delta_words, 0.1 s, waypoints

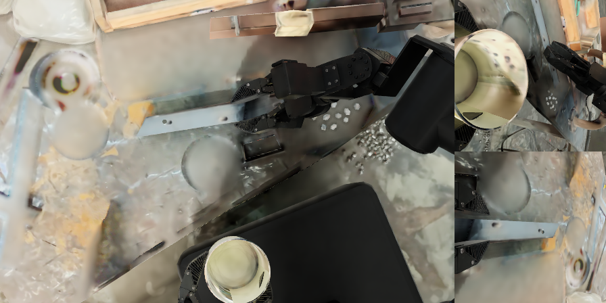R 40 828 160, -69 71 -11, -16 0 99, 35. L 31 819 -90, 29 48 83, 94 0 -34, 94. Camera 861, 2 99 11, 100 -2 0

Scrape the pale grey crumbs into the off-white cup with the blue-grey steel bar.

R right 105 up 3 away 8 cw 11 close 35 L right 43 down 94 away 26 ccw 1 close 41
